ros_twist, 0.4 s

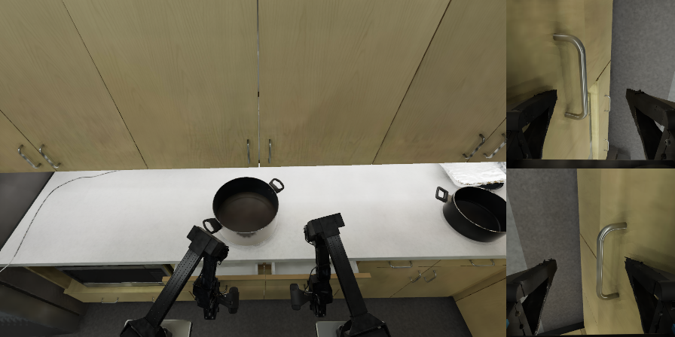R 223 -256 -96, 31 -1 -95, 95 1 31, 71. L 227 178 -97, 35 0 -94, -94 2 -35, 70. Camera -90 -21 1077, 67 1 -74, -1 -100 -3

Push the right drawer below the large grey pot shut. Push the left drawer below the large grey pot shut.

right_twist: {linear: {x: -0.070, y: 0.001, z: 0.023}, angular: {x: -0.01, y: 0.32, z: 0.00}}
right_gripper: {position: 0.075}
left_twist: {linear: {x: -0.071, y: 0.000, z: 0.017}, angular: {x: 0.02, y: 0.25, z: 0.00}}
left_gripper: {position: 0.075}
